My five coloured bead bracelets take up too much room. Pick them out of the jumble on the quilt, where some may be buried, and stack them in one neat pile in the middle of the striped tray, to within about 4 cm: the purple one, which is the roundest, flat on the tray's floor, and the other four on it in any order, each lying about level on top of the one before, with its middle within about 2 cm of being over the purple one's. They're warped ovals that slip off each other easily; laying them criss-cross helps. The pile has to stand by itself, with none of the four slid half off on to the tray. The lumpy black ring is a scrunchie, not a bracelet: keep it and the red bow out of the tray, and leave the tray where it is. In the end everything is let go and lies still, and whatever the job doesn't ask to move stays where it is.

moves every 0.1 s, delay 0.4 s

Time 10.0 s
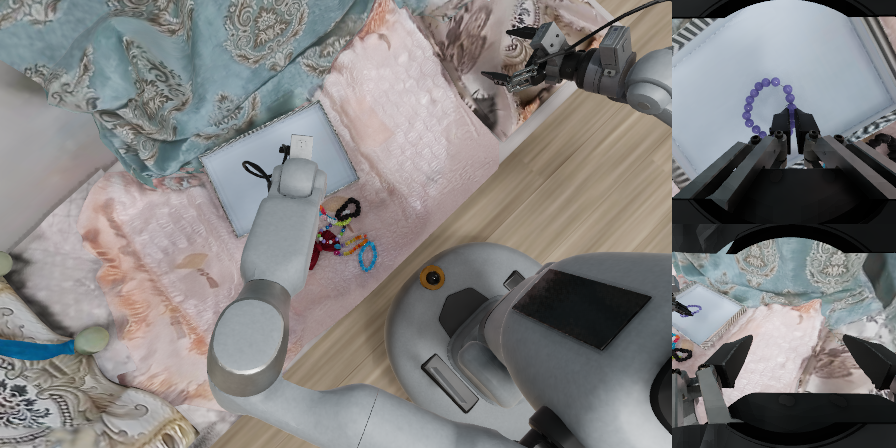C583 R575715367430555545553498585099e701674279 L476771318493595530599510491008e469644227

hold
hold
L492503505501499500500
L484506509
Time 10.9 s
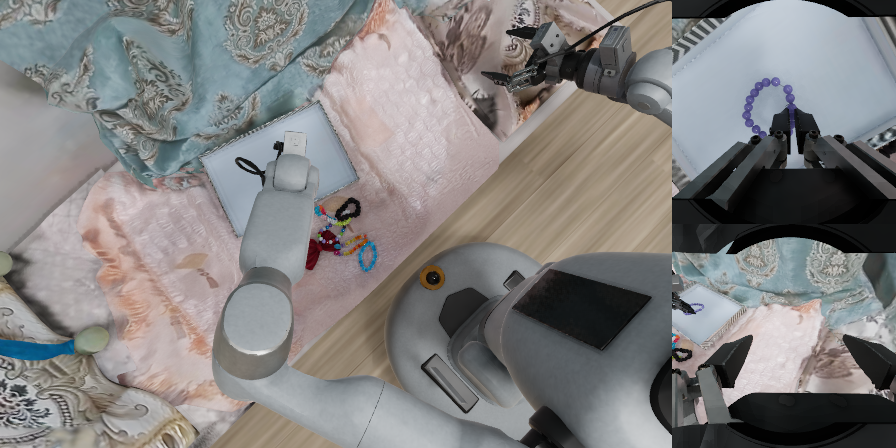C583 R575715367430555545553498585099e701674279 L471773321493595530599510491008e472642232

L501507500
L500503501501500501514
L500502501500500501511
L501501500500500500508
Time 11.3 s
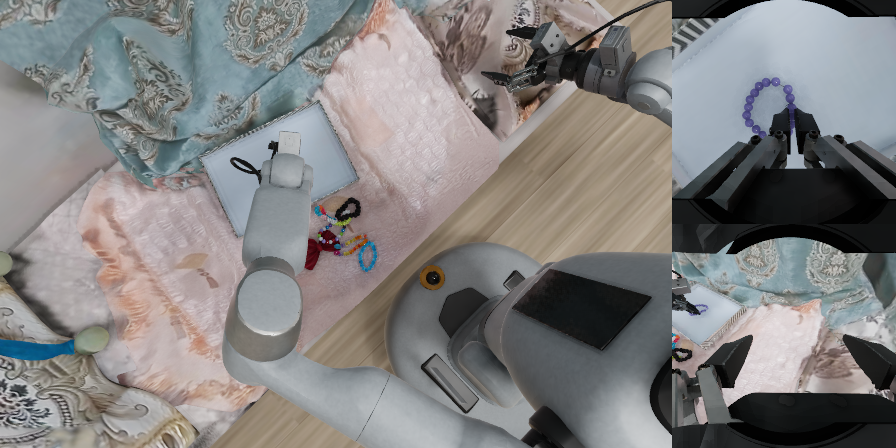C583 R575715367430555545553498585099e701674279 L468779322492595530599511491008e474645236

hold
hold
hold
hold
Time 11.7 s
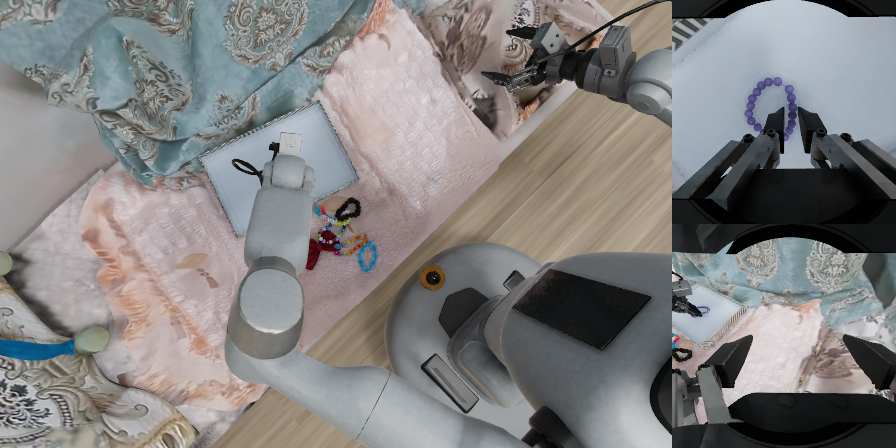C583 R575715367430555545553498585099e701674279 L468780323491595530599512492018e474646236

L502491497
L502482495
L501467495
L503459496e493465491
L503472499e497475497
L502491499
L502503496
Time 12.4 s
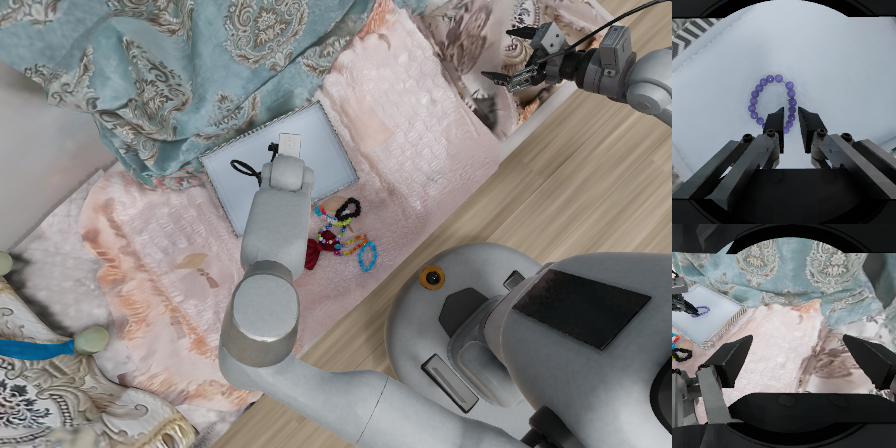C583 R575715367430555545553498585099e701674279 L468775321491595530599511492018e473642234

L500501499
hold
hold
L506491490500502500500
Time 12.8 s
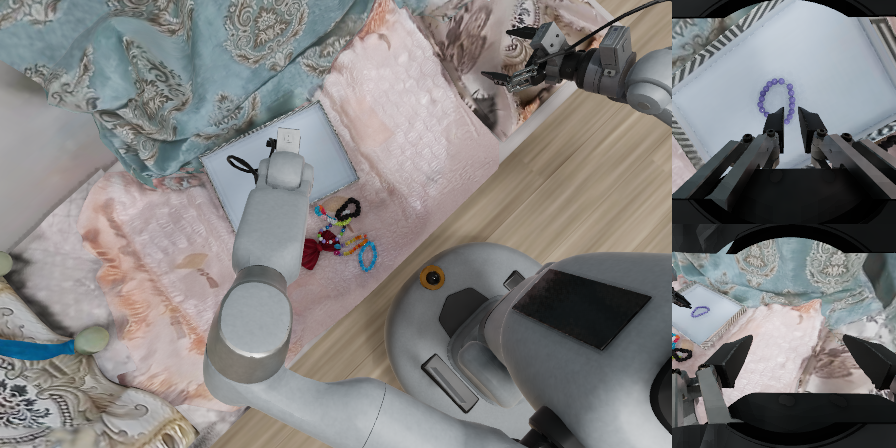C583 R575715367430555545553498585099e701674279 L469767321492595530599511492018e471634232

L513482480501504501500
L519484474503511501500
L526492472504517501500e493478480
L527499469503519501500e494483481
L527500470504520501500
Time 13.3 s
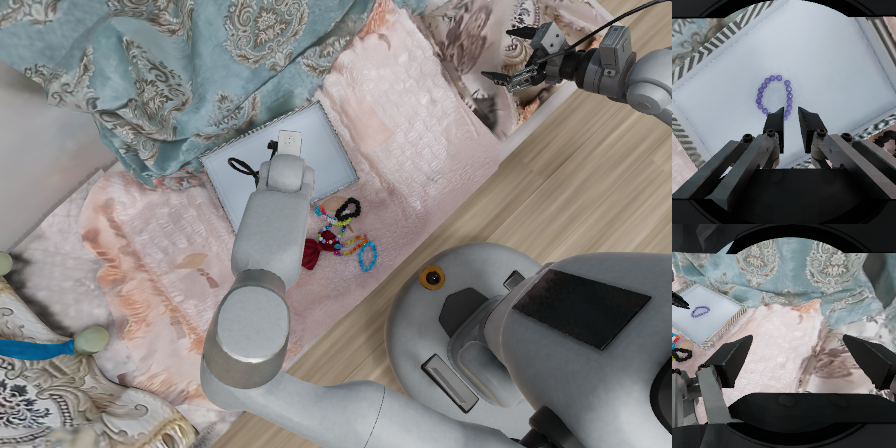C583 R575715367430555545553498585099e701674279 L470765318492595531599512491018e470633230

L526502470504519501500
L526503470504519501500
L526504472504519501500
L525505471504518501500
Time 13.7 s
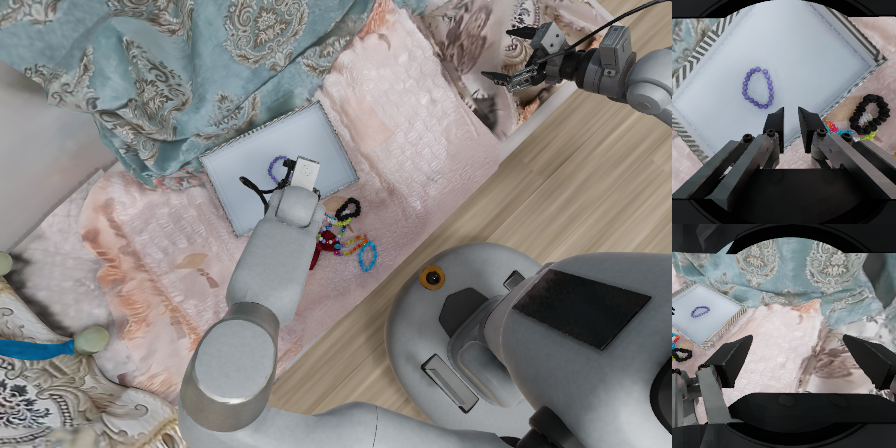C583 R575715367430555545553498585099e701674279 L477761309496593537595515472018e467625222

L525506472504518501500e495503480
L524506472504519501500e495505480
L525508472504519500500
L525508473504518501500
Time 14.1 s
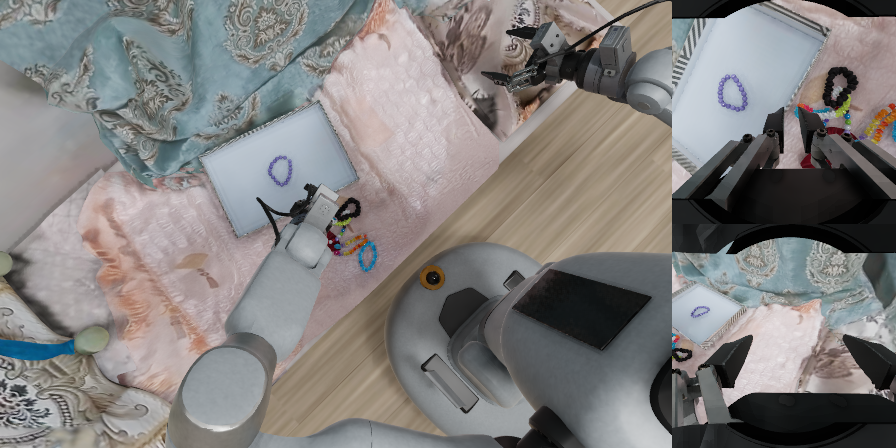C583 R575715367430555545553498585099e701674279 L487762297506590544581521446018e465623214

L515506483502510501500
L513505486502509500500
L513505488503511501500
L513507484502510501500e498506493
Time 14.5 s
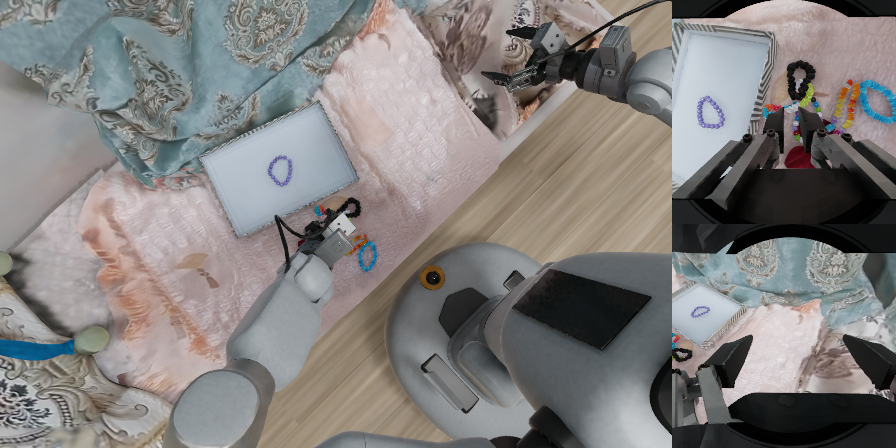C583 R575715367430555545553498585099e701674279 L496765287517587547563527427018e464624208

L510504490502507500500e498506493
L508504493502505500500
L507505495502506501500
L507506494501505500500
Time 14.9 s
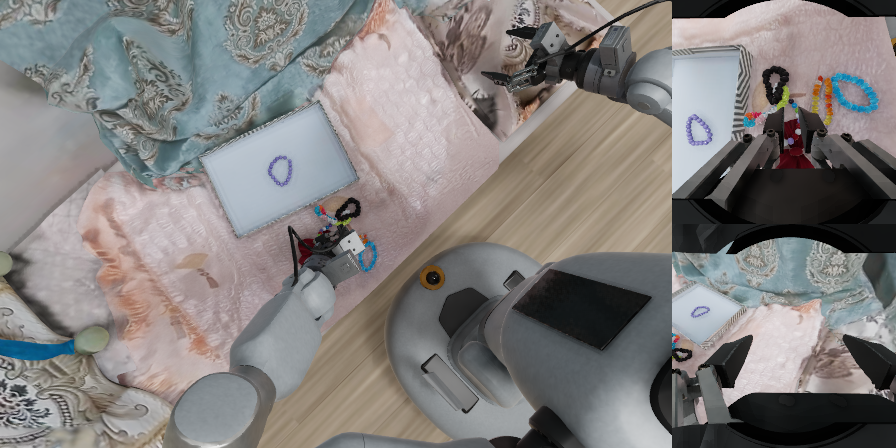C583 R575715367430555545553498585099e701674279 L501767281522586547552530420018e464624207

L505505496501504500500
L503504497501504501500
L504504497501505501500
L505504497501505501500
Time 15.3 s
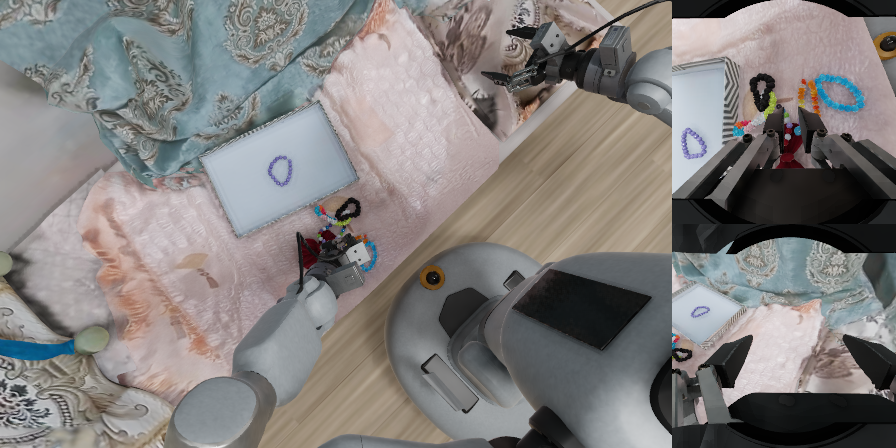C583 R575715367430555545553498585099e701674279 L506769277527584547544533416018e463626206

L503503497501503500500
hold
hold
L498500501
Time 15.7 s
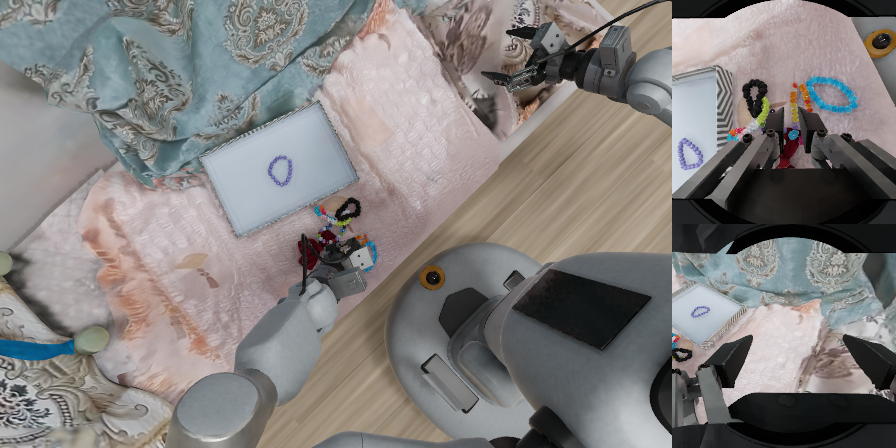C583 R575715367430555545553498585099e701674279 L507770276529584546539534414018e463627207

hold
hold
hold
hold
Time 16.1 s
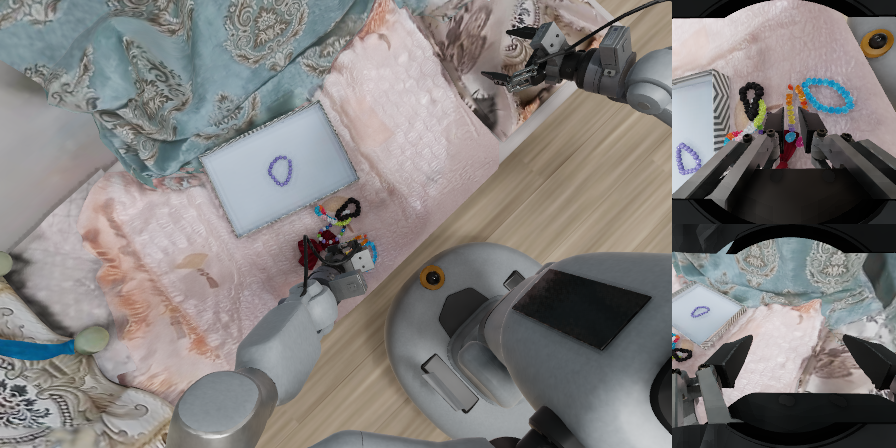C583 R575715367430555545553498585099e701674279 L508771275530584546536534413018e463628207

L503510506
L507519511500501501500
L508521512
L505517511
L502513507
L502508506e501511501
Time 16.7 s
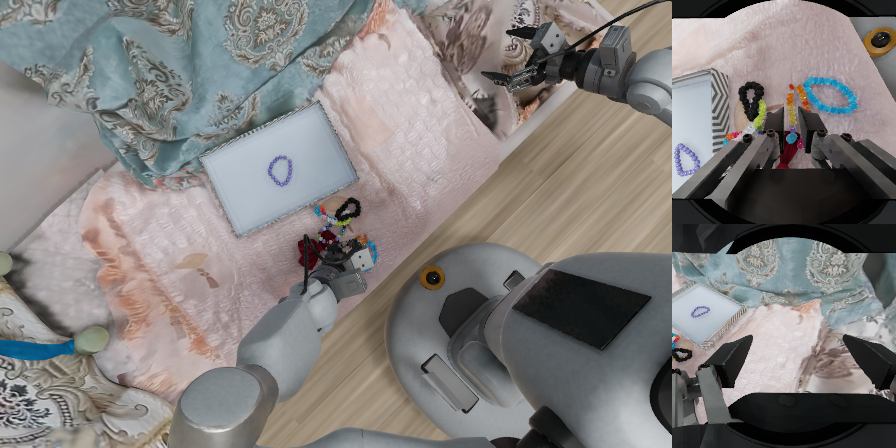C583 R575715367430555545553498585099e701674279 L509773277530584546536534413018e464630209

L501504503501499500494e500506498
L500501501500500500494
L500501500500500500490
L500500501500500500492
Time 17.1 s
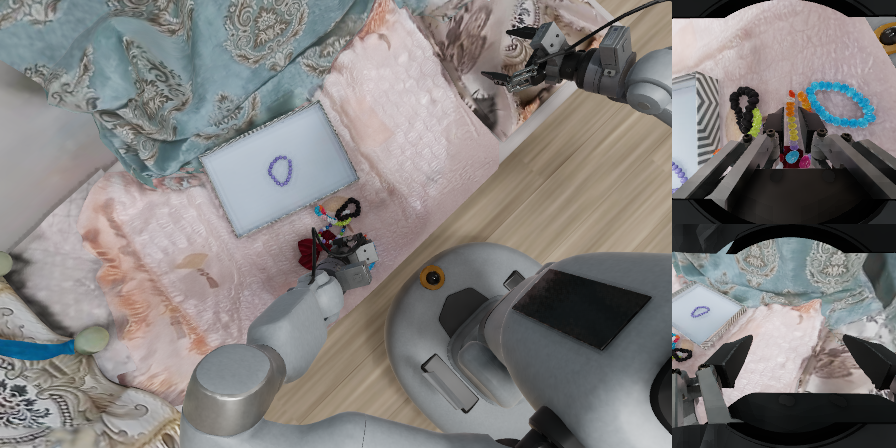C583 R575715367430555545553498585099e701674279 L511780280530584546535535413018e465636214

L500500501500500500494
L501500500500500500495
L501500500500500500495
L501499501500500500496
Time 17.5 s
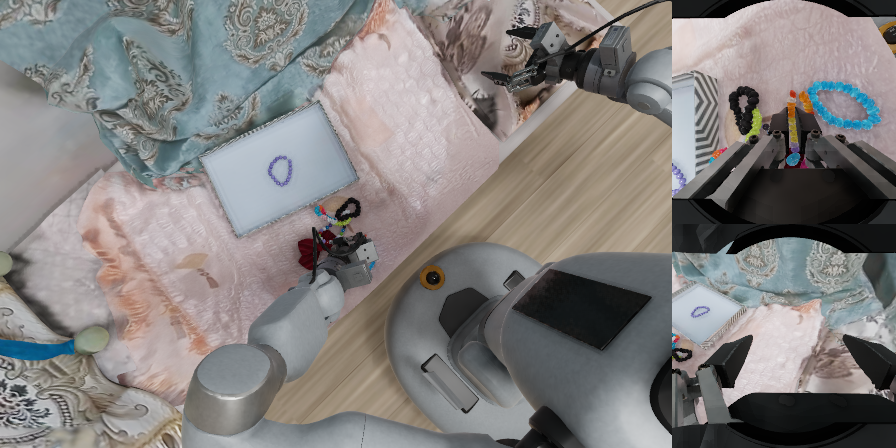C583 R575715367430555545553498585099e701674279 L511780280530584546536535413009e465637214

L501494500500500500504
L501488500
L501476500
L502468499
L502478500
L503493499e499498492
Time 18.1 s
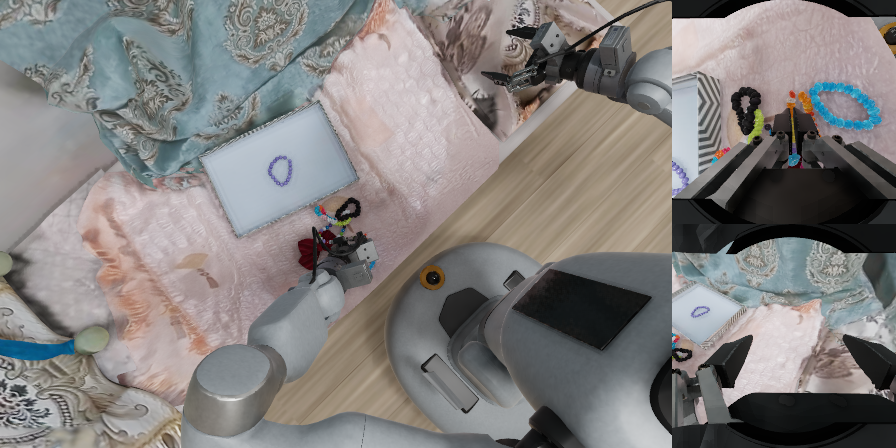C583 R575715367430555545553498585099e701674279 L511779281530583546536535414006e464636213

L502500498e499503494
hold
L502500500
hold
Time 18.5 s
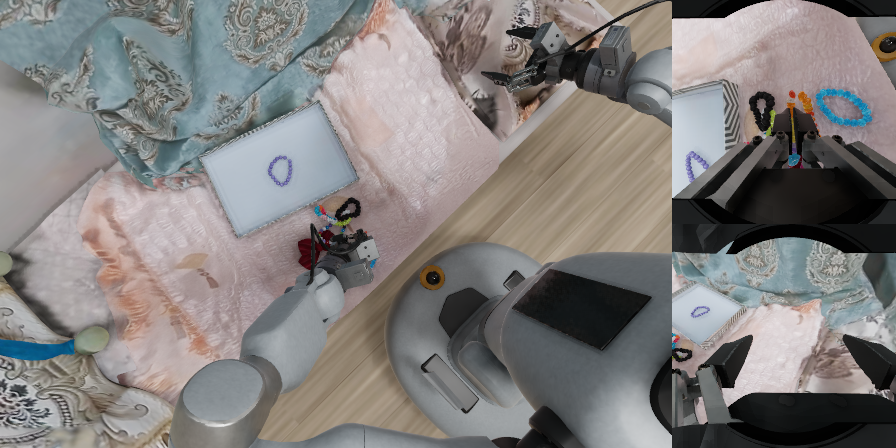C583 R575715367430555545553498585099e701674279 L511770281530583547536536414006e464629210

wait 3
L496489504498493498500
L491479508496485495500
L485478516496482494500
L482484519496483494500
L478490521496483495500
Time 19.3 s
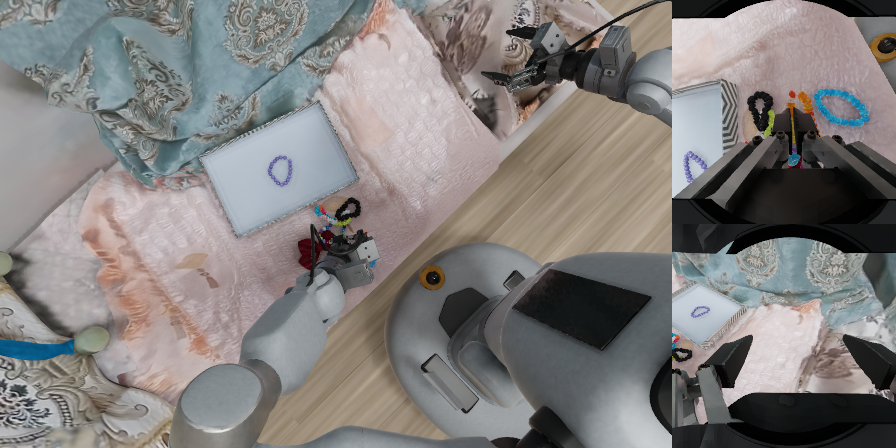C583 R575715367430555545553498585099e701674279 L511770281529584546538534414006e463629208

L474493523496482495500e499506492
L475496523496482495500e499510493
L474498522496481495500
L475500522496482495500
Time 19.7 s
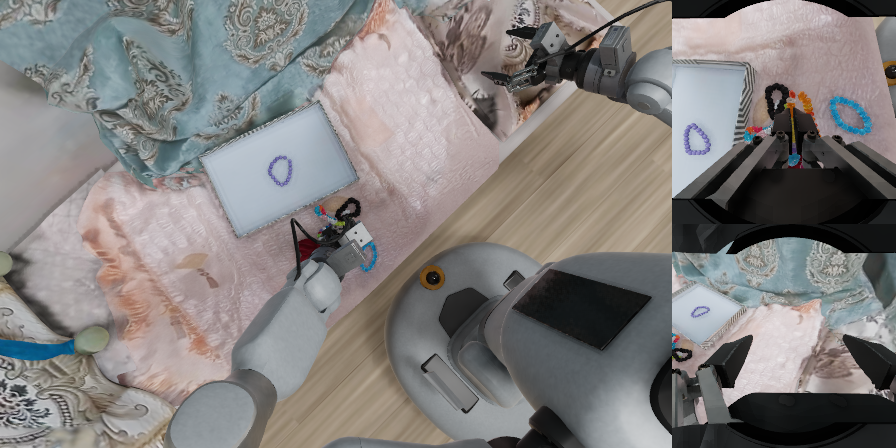C583 R575715367430555545553498585099e701674279 L507764285526584547558525422006e463627204

L474501522496482495500
L475502522495482494500
L474503522495482494500
L474504523496482495500e501517505
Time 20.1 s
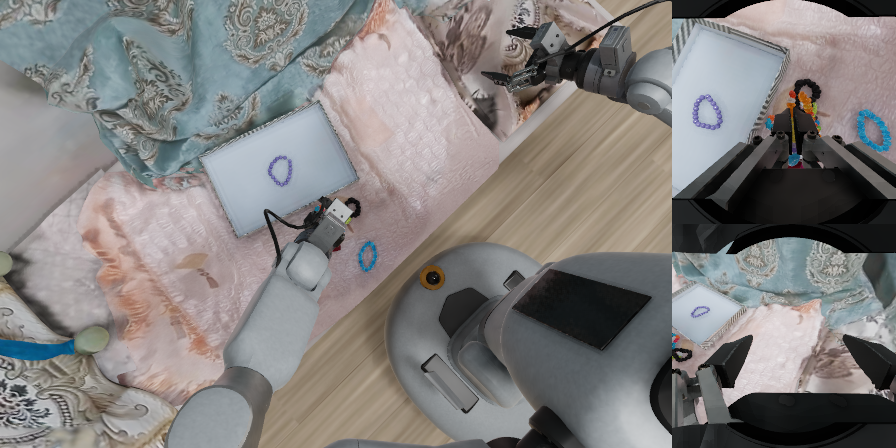C583 R575715367430555545553498585099e701674279 L497762294520586547578516439006e463629203

L473505522496482496500e501519505
L474506522496481495500
L473506523496481495500
L473507522496482495500
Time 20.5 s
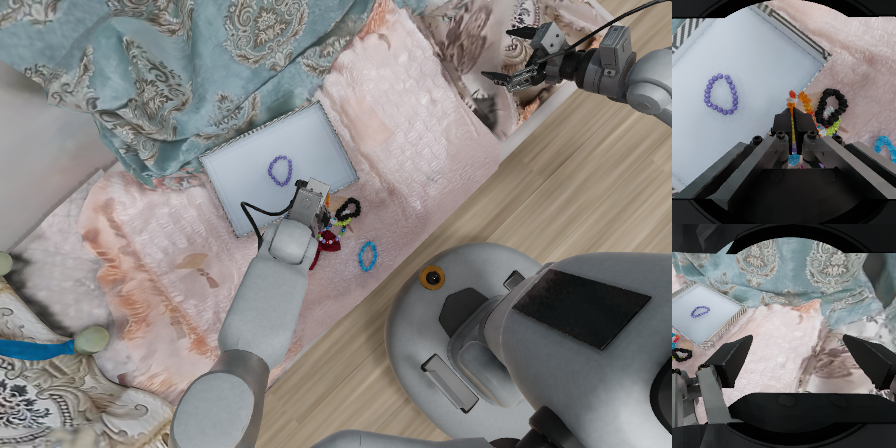C583 R575715367430555545553498585099e701674279 L487763303515588545593503463006e463634207

L472507521496482495500
L481504513497489498500
L483504512498490498500
L485506512497488497500
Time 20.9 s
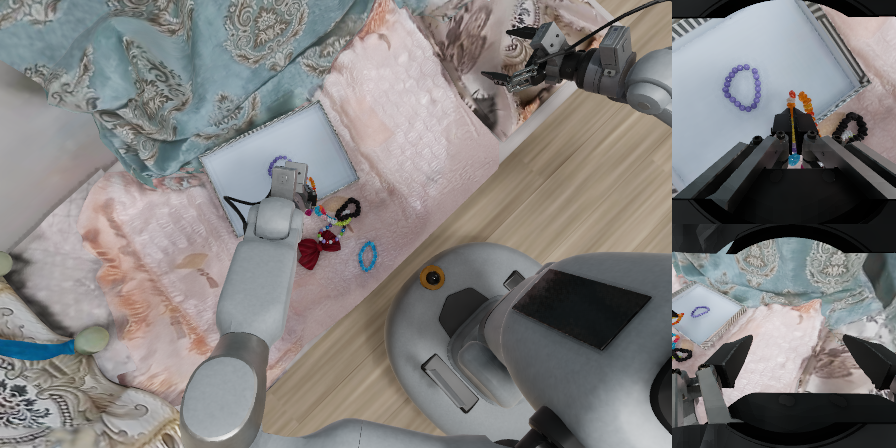C583 R575715367430555545553498585099e701674279 L479765310511590543599495486006e464640210

L483506513497488497500e506502519
L488503508499493499500e504496515
L488502506499495500500
L490503506498494499500
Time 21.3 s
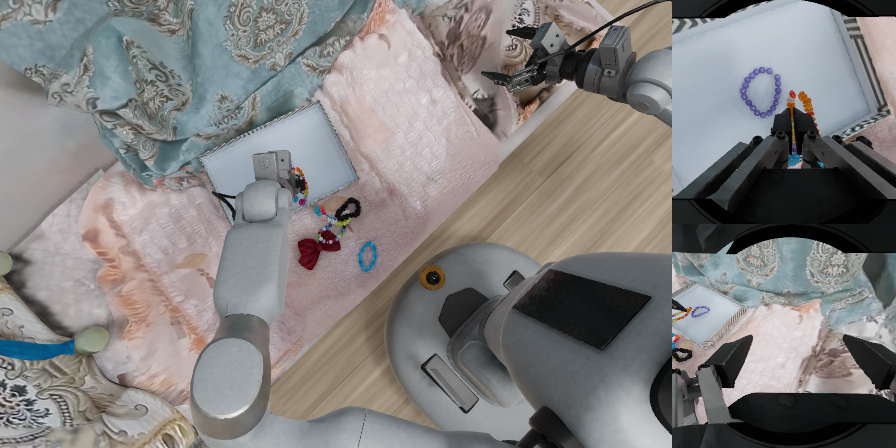C583 R575715367430555545553498585099e701674279 L471768317508591540599488507006e466644216

L491503507499494499500
L491502506499495499500
L492503504499495499500e504496513
L493502506499495499500e505494515
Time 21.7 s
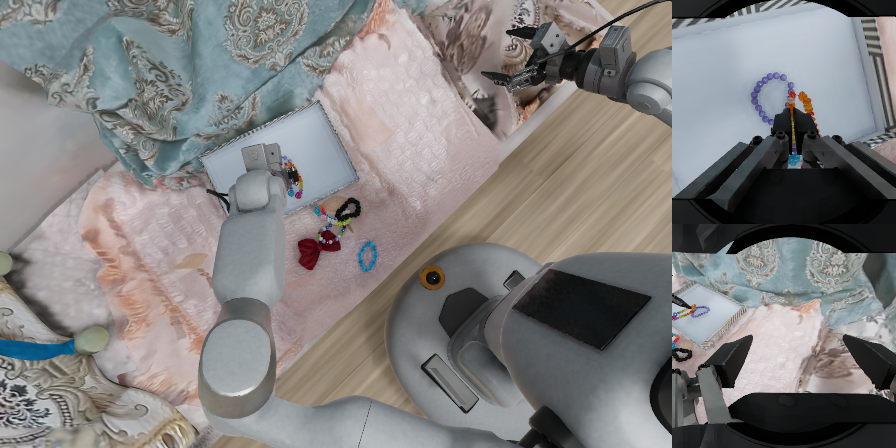C583 R575715367430555545553498585099e701674279 L467769320507592538597485518006e467644221

L492502505499496499500
L493501504
L496501502
Le501497505
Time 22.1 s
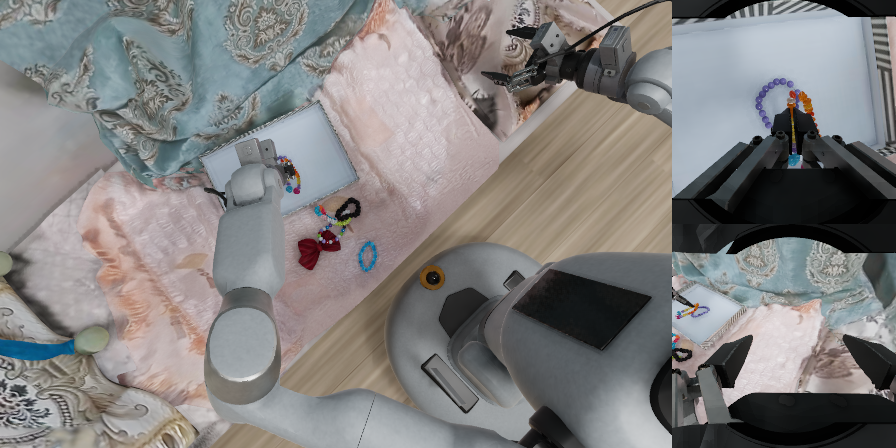C583 R575715367430555545553498585099e701674279 L465771322506593537595483525006e469645224

Le501496504
hold
L499499501
hold
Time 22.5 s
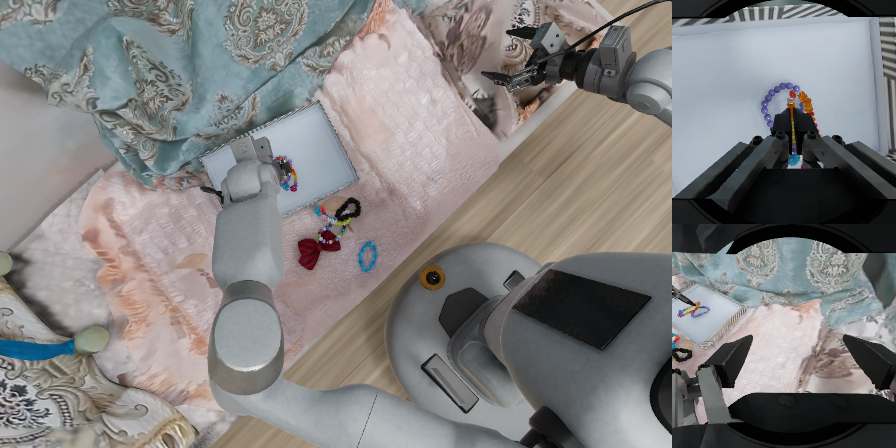C583 R575715367430555545553498585099e701674279 L464771323506593537594483528006e470645227

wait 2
L491501508501498498500
L484503515503496496500
L479509516504494497500
L480514513504494497500
L490516507502496497500
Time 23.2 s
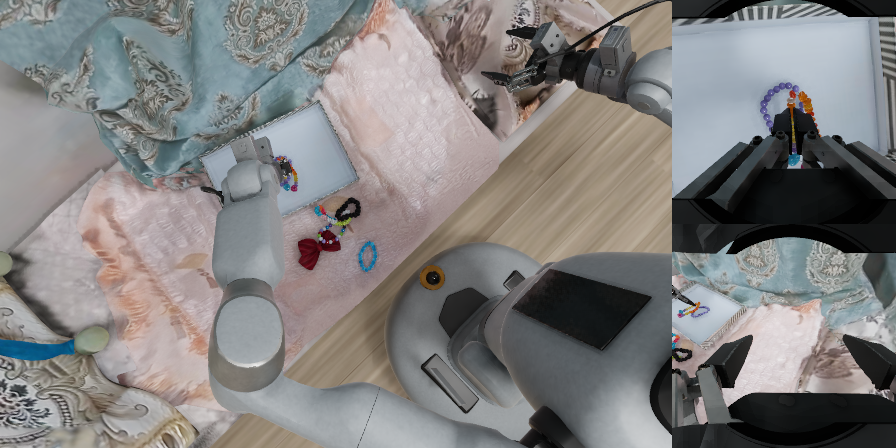C583 R575715367430555545553498585099e701674279 L464771323506593537594483528006e470644228

L493516502501497499500
L497511501
L500508500
L499503501500500500514
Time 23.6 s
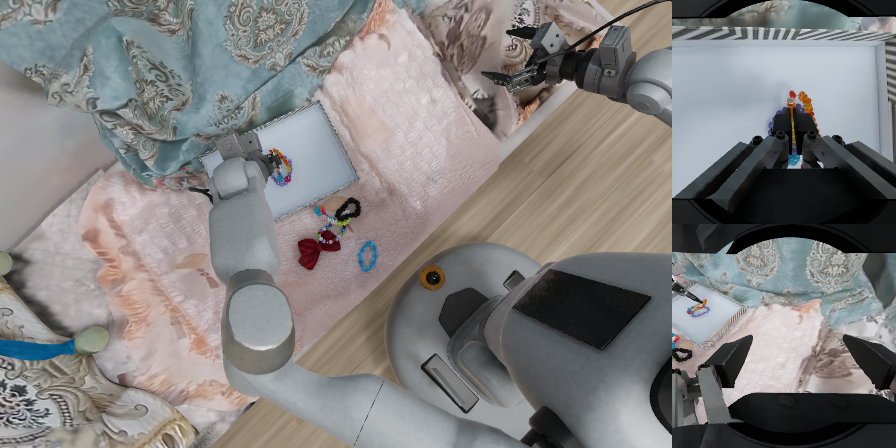C583 R575715367430555545553498585099e701674279 L458775329509590542591475533006e473651231

L499502500500500500505
hold
hold
hold
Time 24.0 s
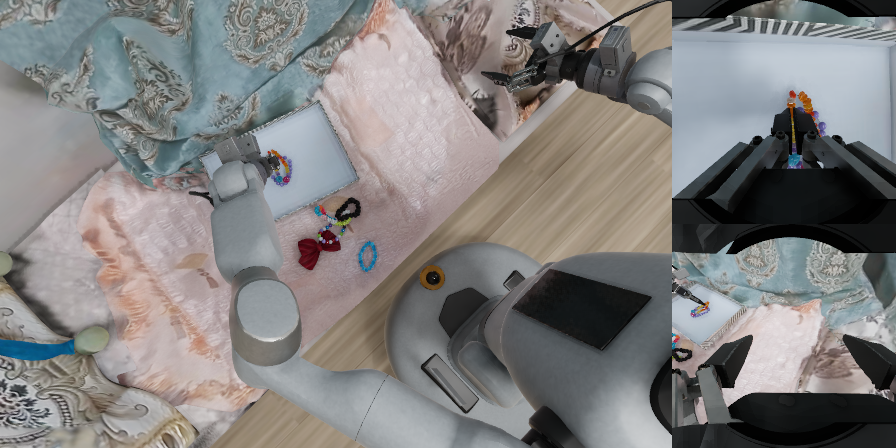C583 R575715367430555545553498585099e701674279 L457779330509590543590475534007e474654233

hold
hold
L500500499500500500508
L500500500500500500508
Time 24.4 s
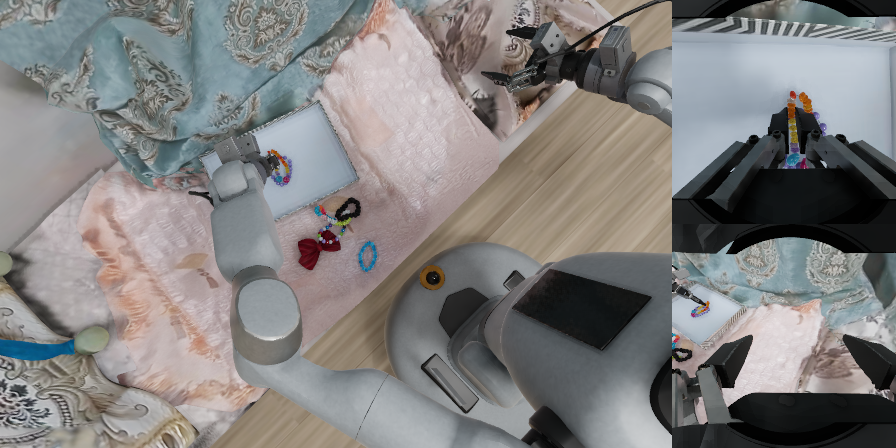C583 R575715367430555545553498585099e701674279 L457779330509590543590475534011e475655233

L500500500500500500506e501496503
hold
hold
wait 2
L499490497
